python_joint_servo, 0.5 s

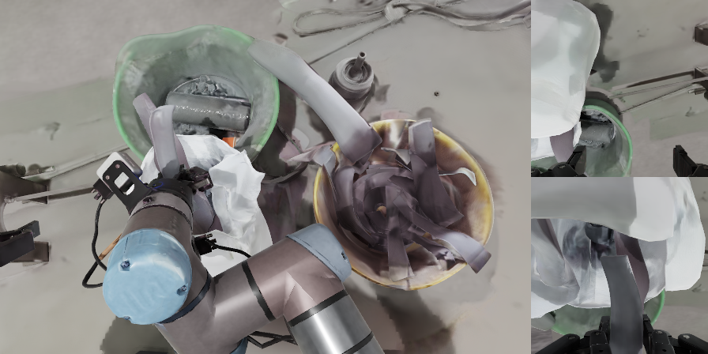R joints 122 -87 97 -136 -94 9, 486 137 563, 53 25 -81, -39 92 3, 35. L joints 72 -125 112 -102 -80 -15, 376 371 615, 46 3 -89, -2 100 3, 88. Camera 355 -53 1120, 24 4 -97, 7 -100 -3
right.servo_j([2.127, -1.512, 1.695, -2.367, -1.636, 0.166])
right.gripper.move(0.035)
left.servo_j([1.262, -2.186, 1.951, -1.777, -1.404, -0.268])
left.gripper.move(0.088)

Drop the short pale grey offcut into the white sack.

right.servo_j([2.127, -1.511, 1.698, -2.370, -1.636, 0.166])
right.gripper.move(0.007)
